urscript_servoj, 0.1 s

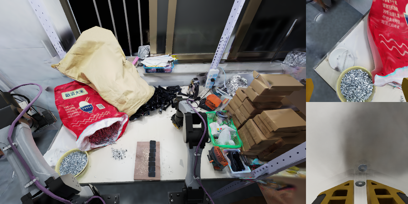R joints -1 129 101 -63 0 52, 426 -234 29, -1 0 -100, -79 -61 1, 9. L joints 42 81 106 -78 0 0, 236 443 354, 46 41 -79, 67 -74 0, 93. Camera -91 -50 827, 69 -1 -72, -3 -100 -1
servoj([-0.0138, 2.2452, 1.7561, -1.0952, -0.0019, 0.8996]) # right
rq_move(230) # right
servoj([0.7321, 1.4055, 1.8514, -1.3569, -0.0016, 0.0021]) # left
rq_move(0) # left

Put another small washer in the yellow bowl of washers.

servoj([0.0348, 2.1195, 1.7969, -1.2439, -0.0598, 0.7726]) # right
rq_move(246) # right
